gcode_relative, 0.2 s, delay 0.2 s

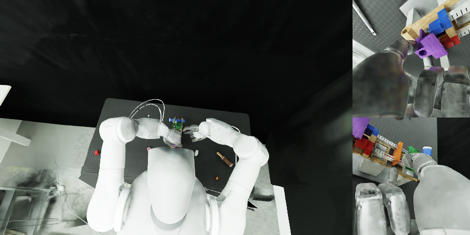R 468 -51 153, -2 94 -35, 17 34 92, 18, tips -41 -83 194, -37 -105 192, -21 -77 97, -3 -80 91, 17 -87 79. L 373 4 128, -1 -4 -100, 10 -99 4, 17, tips -42 88 192, -41 112 193, -20 80 100, 0 82 92, 19 85 84. Camera 52 -12 1242, 43 2 -90, 10 -99 2

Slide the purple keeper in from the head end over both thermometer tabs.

T1 G91 G1 X0.0 Y0.0 Z0.0 A0.0 B0.0 C0.0 S20.5
T2 G91 G1 X0.7 Y-0.5 Z-2.4 A0.0 B0.0 C0.0 S0.0
